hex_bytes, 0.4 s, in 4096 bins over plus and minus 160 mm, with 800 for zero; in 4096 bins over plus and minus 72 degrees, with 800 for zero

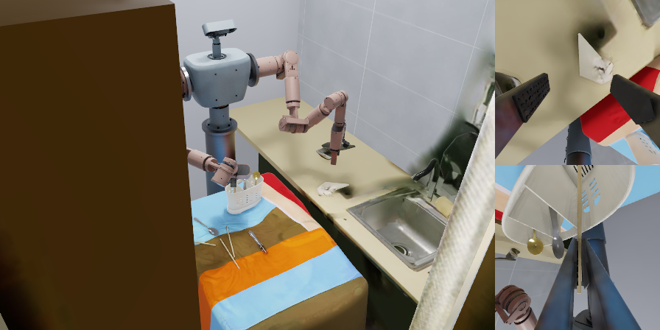R -57 1169 1611, 3 72 70, -100 0 4, 4. L 431 1179 1787, 1 100 -2, -33 -2 -94, 82. Camera 1334, 0 56 83, 100 0 0

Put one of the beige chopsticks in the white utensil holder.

84880882C8057F57EDCFF80080080080080080000E
